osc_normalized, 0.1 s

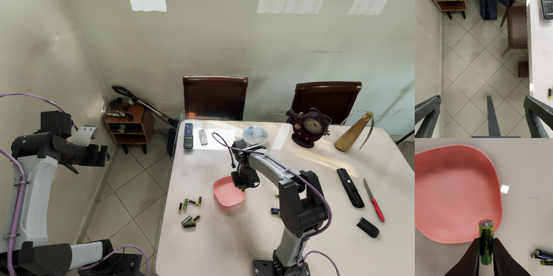R 299 -187 81, -1 -1 -100, 25 -97 0, 13. L 277 356 305, 48 1 -88, -1 -100 -2, 90. Camera -109 -49 885, 64 2 -76, 4 -100 0

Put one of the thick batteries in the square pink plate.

[0.009, 0.034, -0.010, -0.002, 0.008, 0.085, 0.82, 0.000, 0.000, 0.000, 0.000, 0.000, 0.000, -1.00]
